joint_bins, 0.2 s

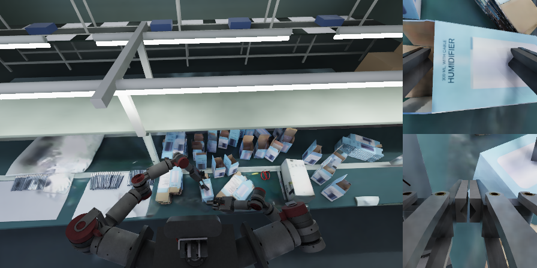R joints 111 -67 -113 -118 49 75 -12, 247 -72 71, 26 69 -67, 94 -35 0, 2. L joints 12 102 -16 -33 -98 65 26, 381 -68 68, -17 -53 -83, -95 -13 28, 82. Camera -96 -27 1210, 65 -1 -76, -3 -100 -1

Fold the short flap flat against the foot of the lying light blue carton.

125 131 128 131 130 119 125 2 128 128 128 128 128 128 128 254
